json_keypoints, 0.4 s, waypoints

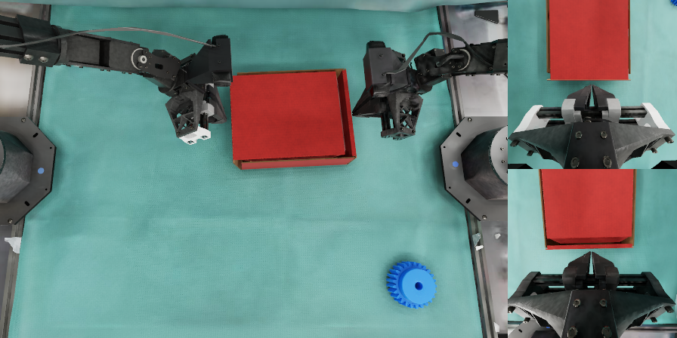R 110 -212 53, -1 47 -88, 100 2 0, 0. L 97 57 56, -10 -55 -83, -99 -6 16, 0. Camera -140 10 680, 21 -2 -98, -1 -100 2
{"right": {"points": [111.5, -268.0, 159.2, 100.0, -211.8, 53.3, 120.0, -211.4, 53.2]}, "left": {"points": [109.7, 122.9, 155.8, 87.3, 56.8, 57.6, 107.1, 57.9, 54.4]}}

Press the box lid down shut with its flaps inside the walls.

{"right": {"points": [110.6, -258.4, 159.8, 98.3, -201.4, 54.4, 118.3, -200.8, 54.3]}, "left": {"points": [110.8, 116.5, 154.8, 88.1, 50.6, 56.5, 107.8, 51.7, 53.3]}}
